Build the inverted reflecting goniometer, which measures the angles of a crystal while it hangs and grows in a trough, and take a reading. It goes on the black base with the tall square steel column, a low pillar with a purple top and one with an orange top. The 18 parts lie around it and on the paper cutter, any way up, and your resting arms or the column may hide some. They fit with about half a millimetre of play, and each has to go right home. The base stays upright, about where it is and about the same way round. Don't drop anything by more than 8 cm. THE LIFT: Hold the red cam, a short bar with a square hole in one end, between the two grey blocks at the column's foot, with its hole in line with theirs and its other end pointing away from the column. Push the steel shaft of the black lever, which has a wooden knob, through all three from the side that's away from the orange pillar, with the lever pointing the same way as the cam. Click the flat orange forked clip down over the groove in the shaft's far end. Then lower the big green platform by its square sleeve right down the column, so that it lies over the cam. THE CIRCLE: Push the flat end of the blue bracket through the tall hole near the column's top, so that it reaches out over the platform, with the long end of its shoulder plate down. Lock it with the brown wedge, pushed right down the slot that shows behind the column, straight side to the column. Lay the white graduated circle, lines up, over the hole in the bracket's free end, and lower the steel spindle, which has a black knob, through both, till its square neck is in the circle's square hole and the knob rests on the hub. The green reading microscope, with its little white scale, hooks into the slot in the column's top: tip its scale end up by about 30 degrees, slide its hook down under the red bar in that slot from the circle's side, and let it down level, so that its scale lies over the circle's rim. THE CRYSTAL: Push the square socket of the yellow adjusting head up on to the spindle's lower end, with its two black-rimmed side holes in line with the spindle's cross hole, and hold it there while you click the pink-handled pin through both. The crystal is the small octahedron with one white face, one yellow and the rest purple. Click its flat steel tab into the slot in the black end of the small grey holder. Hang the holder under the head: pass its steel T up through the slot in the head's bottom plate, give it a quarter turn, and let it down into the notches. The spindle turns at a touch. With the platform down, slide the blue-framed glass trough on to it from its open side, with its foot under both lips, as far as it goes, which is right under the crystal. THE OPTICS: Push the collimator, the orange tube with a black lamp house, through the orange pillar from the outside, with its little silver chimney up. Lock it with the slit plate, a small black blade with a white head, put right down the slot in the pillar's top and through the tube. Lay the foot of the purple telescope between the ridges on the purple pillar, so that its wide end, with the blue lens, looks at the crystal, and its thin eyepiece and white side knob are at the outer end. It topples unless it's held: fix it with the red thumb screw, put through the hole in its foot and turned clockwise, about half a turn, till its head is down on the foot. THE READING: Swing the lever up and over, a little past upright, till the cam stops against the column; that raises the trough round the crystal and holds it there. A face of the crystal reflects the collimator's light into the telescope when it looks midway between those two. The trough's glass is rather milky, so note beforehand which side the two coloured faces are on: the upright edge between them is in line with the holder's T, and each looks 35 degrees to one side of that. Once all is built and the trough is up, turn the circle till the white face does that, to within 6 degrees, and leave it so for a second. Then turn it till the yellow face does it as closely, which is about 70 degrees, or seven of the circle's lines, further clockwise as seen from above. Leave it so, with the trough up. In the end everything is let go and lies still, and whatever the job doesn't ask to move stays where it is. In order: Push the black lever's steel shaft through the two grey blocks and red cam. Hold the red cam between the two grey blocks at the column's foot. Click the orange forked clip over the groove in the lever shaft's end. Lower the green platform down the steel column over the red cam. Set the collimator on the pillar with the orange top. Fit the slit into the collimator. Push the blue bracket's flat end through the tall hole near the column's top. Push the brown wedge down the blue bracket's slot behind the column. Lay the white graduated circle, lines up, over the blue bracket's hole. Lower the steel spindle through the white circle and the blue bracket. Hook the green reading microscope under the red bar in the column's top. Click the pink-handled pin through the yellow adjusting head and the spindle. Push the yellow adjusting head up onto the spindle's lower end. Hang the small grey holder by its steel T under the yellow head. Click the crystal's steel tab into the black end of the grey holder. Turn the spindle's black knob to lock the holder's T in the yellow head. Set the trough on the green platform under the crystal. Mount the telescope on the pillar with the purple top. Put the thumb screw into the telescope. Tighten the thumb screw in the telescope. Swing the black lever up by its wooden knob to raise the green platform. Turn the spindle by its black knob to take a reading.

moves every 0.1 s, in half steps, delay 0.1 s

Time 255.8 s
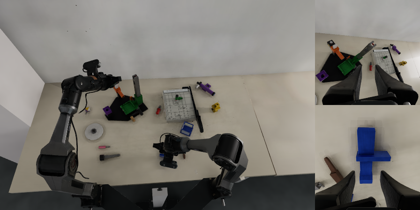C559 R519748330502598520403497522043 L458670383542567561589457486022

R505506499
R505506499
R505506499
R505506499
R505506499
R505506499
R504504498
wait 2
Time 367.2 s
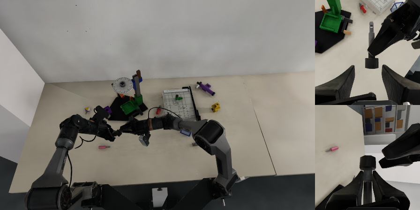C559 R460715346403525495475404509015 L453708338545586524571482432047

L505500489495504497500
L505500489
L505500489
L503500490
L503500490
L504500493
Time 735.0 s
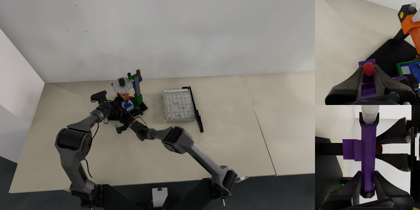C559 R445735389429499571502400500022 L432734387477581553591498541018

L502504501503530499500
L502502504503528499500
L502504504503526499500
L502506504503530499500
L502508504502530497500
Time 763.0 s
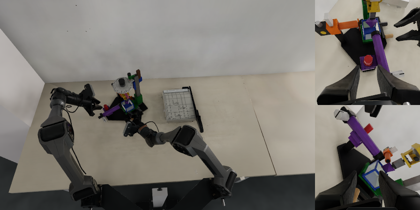C559 R463740377437527573542433561038 L426725384554581524542498409029

R506446501471516541500
R505458503470518538500
R506466506471520536500
R505476508472520534500
R505482508470522533500
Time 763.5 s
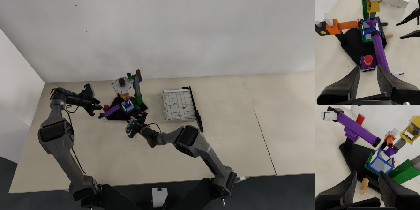C559 R467745374442538572559458569038 L426725384554581524542498409029

R505486510470522533500
R505492510471524532500
R500480512484518526500
R499480513485516524500
R499484513486516522500
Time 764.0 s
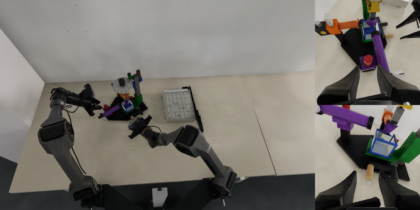C559 R471751373446547570572481567038 L426725384554581524542498409030

R497488512485516521500
R494480513491512518500
R493476515495512516500
R493474515497512517500
R495476516497512517500
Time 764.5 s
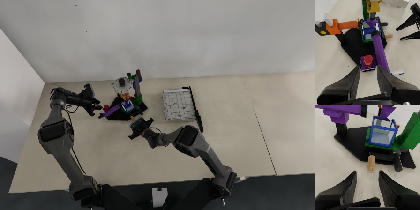C559 R472755371449552568577493564038 L426725384554581524542498409030

R493478515497512517500
R493478515497512517500
R492476516498512515500
R490470517501508514500
R487466518504506512500
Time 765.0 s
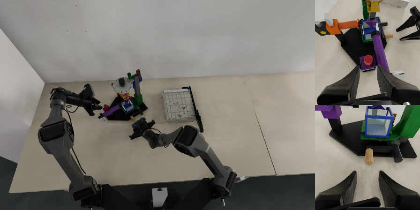C559 R474758370451556567581500559038 L426725384554581524542498409030

R486462519507504511500
R485460521510504511500
R485460521510504511500
R485460521510504511500
R485460521510504511500
R485458521510504511500
R483458520510504511500
R483458520510504511500
R483458520510502511500
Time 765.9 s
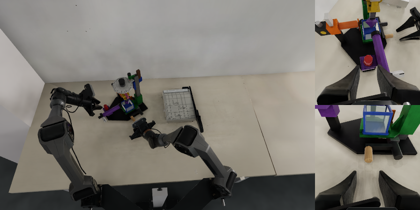C559 R474758370452557567582501558038 L426725384554581524542498409030

R483458520510502511500
R483458520510502511500
R500500500500500500500
hold
R495492504
R489480510506500506500
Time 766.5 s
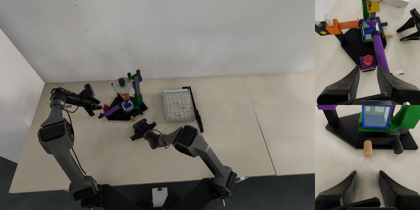C559 R476761369453559565582501558038 L426725384554581524542498409030

R489480510506500506500
R488464512506500506500
R488450512507500504500
R483442520510500506500
R474434531514502511500
R470434538518502516500
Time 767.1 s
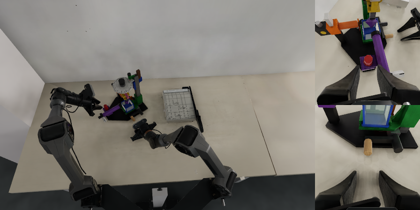C559 R476761368454561564581500558038 L426725384554581524542498409030

R465432542520502517500
R464434544522502518500
R466436545523502516500
R467440543523502516500
R470442538518502516500
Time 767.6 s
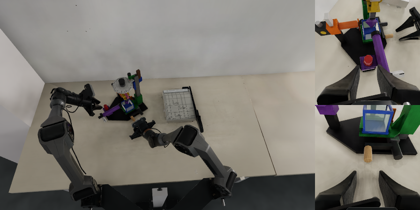C559 R474759371452558566581500558038 L426725384554581524542498409030

R473442533517502515500
R475442529515502514500
R476442528515502514500
R476442528515502514500
R476442528515502514500
R476442528515502514500
R476442528515502514500
R480450525513502513500
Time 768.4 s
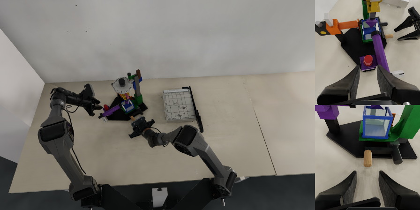C559 R472756373451554569581500558038 L426725384554581524542498409030

R486464515509502508500
R493476508506502506500
R495484504
R495486504
R496486502
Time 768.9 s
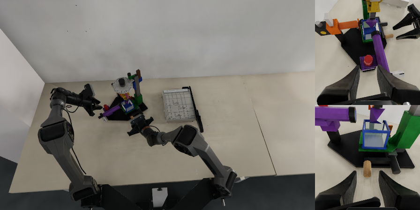C559 R471754375450550571582500558038 L426725384554581524542498409030

R496488502
R496488502
R495488501
R496488502
R496488502
R496488502
R495488501
R496488502
R496488502
R496488502
R497490501
R497490501
R497490501
R497490501
R497490501
R497490501
R497492501
R499496502
hold
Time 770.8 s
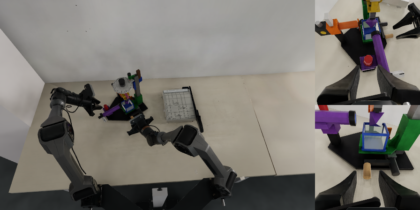C559 R471752375450549571582500557038 L426725384554581524542498409030

hold
hold
hold
hold
hold
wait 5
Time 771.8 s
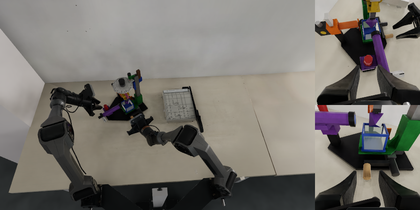C559 R471752375450549572582500557038 L426725384554581524542498409030

hold
hold
hold
hold
hold
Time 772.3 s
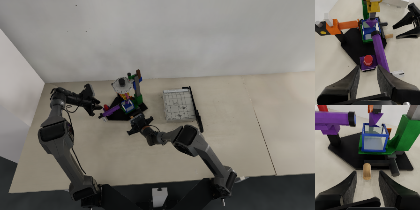C559 R471752375450549572582500557038 L426725384554581524542498409030

hold
hold
hold
hold
hold
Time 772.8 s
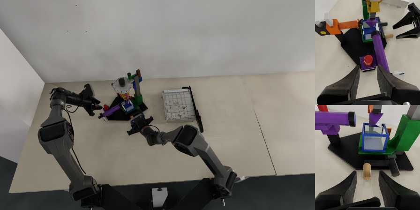C559 R471752376450549572582500557038 L426725384554581524542498409030

hold
hold
hold
R491500511499500502500
R484502518
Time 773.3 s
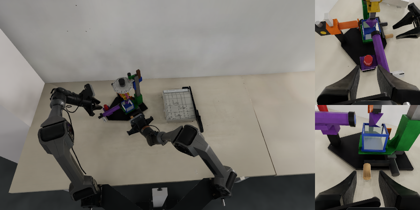C559 R470752376450548572582501557038 L426725384554581524542498409030

R483506516496500502500
R490524513
R494534510493500496500
R495536509493498496500
R499532506494498494500
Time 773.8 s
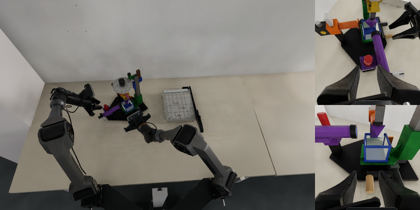C559 R466749379448546572582504557038 L426725384554581524542498409030

R499532506496498495500
R497534505496498495500
R494534506496498495500
R496532502497498493500
R500528500497498493500
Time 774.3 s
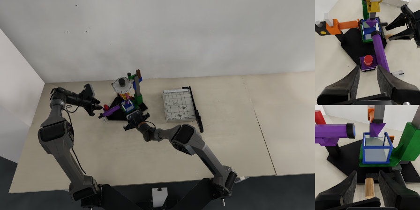C559 R465751382448546572582505556038 L426725384554581524542498409030

R504526498497498493500
R505528496495498492500
R505526496495498492500
R505526496497498493500
R505526496497498493500
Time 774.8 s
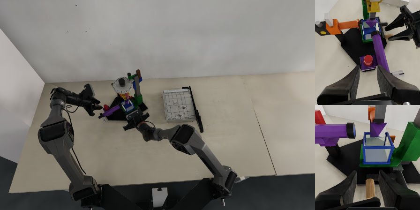C559 R465751382448546572582505556038 L426725384554581524542498409030

R505526496497498493500
R505526496497498493500
R505526496497498493500
R505526496497498493500
R504522498499498495500
R503514499
R501506498
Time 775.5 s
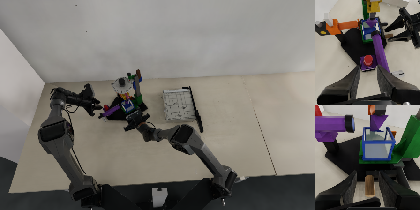C559 R465754381449548571582504556038 L426725384554581524542498409030

hold
hold
hold
hold
hold
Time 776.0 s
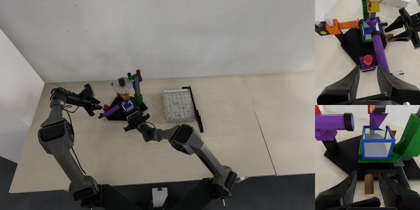C559 R465754381449548571582504556038 L426725384554581524542498409030

hold
hold
hold
hold
hold
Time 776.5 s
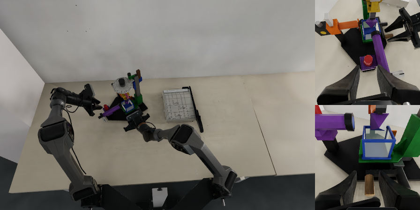C559 R465754381449548571582503557038 L426725384554581524542498409030

hold
hold
hold
hold
hold
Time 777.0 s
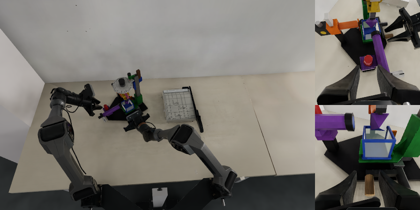C559 R465754381449548571582503557038 L426725384554581524542498409030

hold
hold
hold
hold
hold
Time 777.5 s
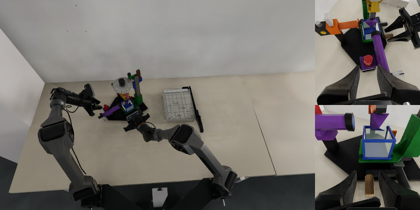C559 R465754381449548571582503557038 L426725384554581524542498409030

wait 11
R503504499498500499500
R505510496497498498500
R507514492495498497500
R509516494493500496500
R507510497494500499500
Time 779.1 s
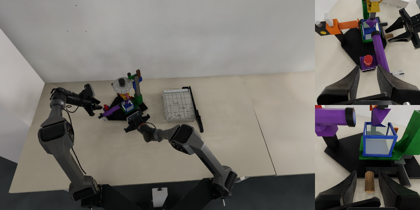C559 R466756380449550570581502558038 L426725384554581524542498409030

R504504500
R505502503
R503498502
hold
R502498501499502502492
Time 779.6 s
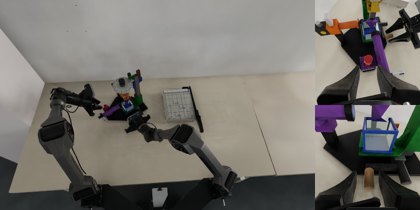C559 R467757380449552569581502558038 L426725384554581524542498409030

R501498503499502502492
R501496503499502502485
R501496503499502502485
R501496503498502503485
R499496502498502503489
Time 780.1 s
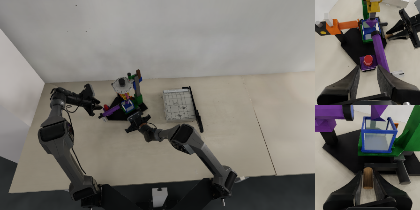C559 R467757380449552569581502558017 L426725384554580524542498409030

R500496500499502502490
R500496500499502502494
R499496502499502502494
R501496503498502503494
hold
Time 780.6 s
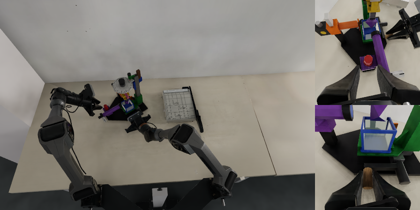C559 R467757380449552569581502558016 L426725384554580524542498409030

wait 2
R498496499
hold
R500484500490500513490
R503474502481498524490
R505462503475498534490
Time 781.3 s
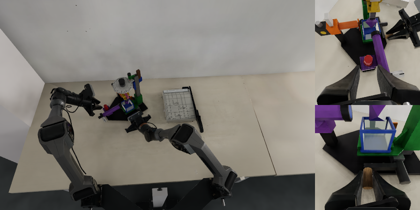C559 R467756380447552567581509558016 L426725384554580524542498409030

R506456506473500537490
R511456509473500537490
R513448513474500538490
R520448517474500538490
R525450520474502538490
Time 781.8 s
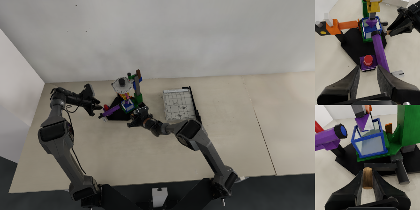C559 R468750381433549556575540553016 L426725384554580524542498409030

R528454524473502540490
R531460526473502540490
R536464529473502540490
R539468533474502538490
R542472535474504538490
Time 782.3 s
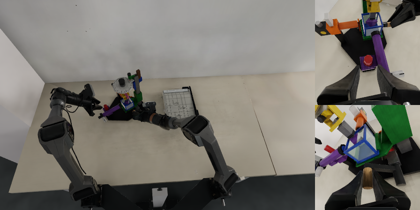C559 R472744383421540547560568542016 L426725384554580524542498409030

R544478536474504538490
R533486527483504527490
R528494524484502526490
R526498523485502524490
R523498523486502522490
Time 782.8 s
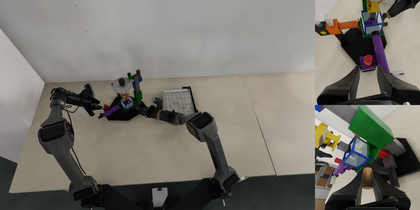C559 R477741387415530543545584531016 L426725384554580524542498409030

R523498523487504518490
R520502521488502516490
R519502519491502515490
R519504519490502517490
R518506520490502517490
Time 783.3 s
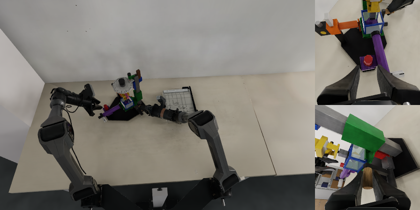C559 R480741389412524541535590524016 L426725384554580524542498409030

R515506518491502515490
R512504514495502509490
R507504511
R504504509
R504504509
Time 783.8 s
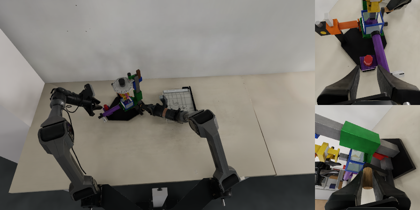C559 R481742390411520540530593520016 L426725384554580524542498409030

R504504509
R504502509
R504502509
R504504509
R504502509
R504502509
R504502509
R504504509
R504504509
R502502508
R502502508
R502502508
R506506509
R508508510499502502490
R512508512497502505490
R512508512494500510490
R509508508495500509490
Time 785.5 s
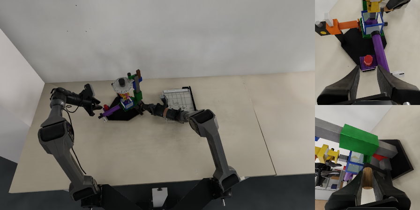C559 R483742391410518540527595518016 L426725384554580524542498409030

R506506506
R504506505
R504506505
R504506505
R504506505
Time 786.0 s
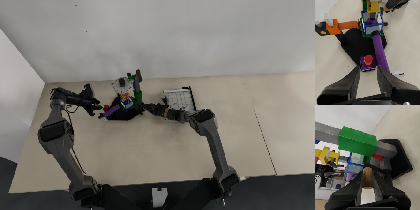C559 R483742392410516539524596517016 L426725384554580524542498409030

R504506505
R504504505
R504504505
R502504504
R502504504
R504504505
R504504505
R502504504
R502504504
R501502503
R502500501500498500490
R502500501500498500521
R501500503500500500521
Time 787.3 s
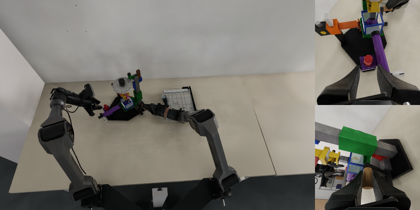C559 R483742392409516539524596517021 L426725384554580524542498409030

R500500500500500500515
R495492497
R491490495
R491490495
R491490495
R491488495
R491488495
R491490495
R493490496
R491490495
R491490495
R492490493
R491490495
R493490496
R493490496
R492490493
R492490493
R492490493
R492482493 L509474512505498499510
R492476493 L517448527512494496510
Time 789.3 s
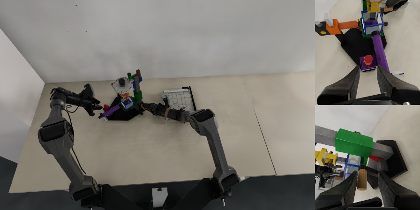C559 R484744393410517540525596516036 L426725384554580524542499409032

R494468494 L525426536519492493505
R496468495 L523436528516494493500
R497474493 L524432526516494493507
R499480490 L526426527516494493507
R502484489 L531414530519494493500
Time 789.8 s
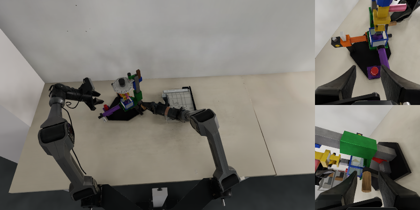C559 R484741393410516540525595517036 L429715389556576533546505411044

R500484488 L526430523516496493500
R509478485503498499500 L528430519515496490500
R519472481505498499500 L529424518515496490500
R526468481511496497500 L532412520518494490500
R519470484511496497500 L528428512514496492500
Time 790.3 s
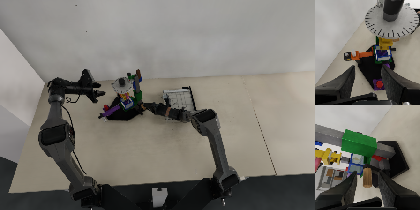C559 R487740391410518540527595518036 L434700395559568544550512414046

R509470485516494496500 L530426509515496490500
R503468483521494492500 L532422510516496489500
R501466482527492491500 L536410510517498487500
R502470485521494492500 L528426508513498489500
R501474487522494490500 L542434500508500486500
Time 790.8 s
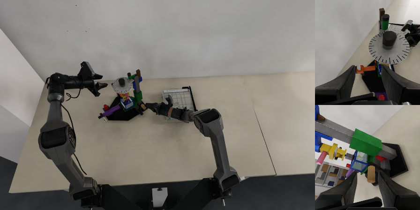C559 R489737390410518540531591529036 L439687397562560550552516416046

R502476485523494488500 L559440496503502483500
R502476485527494486500 L571436494503504480500
R502474485528494484500 L576472487493508481500
R502474485530494485500 L573508484483510482500
R500474484528492484500 L569534483478512486500
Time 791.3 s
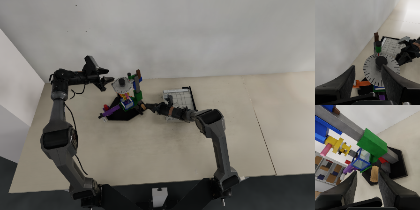C559 R490735389411520540538580546036 L452678397570553548552509415046

R499480486520494491500 L545532488482508491500
R499478483524492487500 L525524494487504494500
R501476479531492484500 L509512496493502496500
R502470478539490479500 L505506499
R502468478541490478500 L505506499
